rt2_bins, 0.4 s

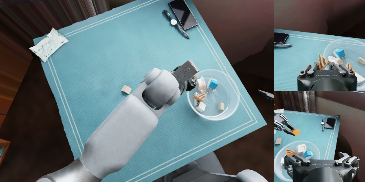R 299 -325 184, 78 24 -58, 27 -96 -4, 102. L 438 -134 114, 13 -67 -73, -98 -18 -1, 28. Camera 328 161 764, 21 -10 -97, -41 -91 1

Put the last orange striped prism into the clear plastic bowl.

0 128 128 128 128 128 128 0 62 70 113 115 126 143 212
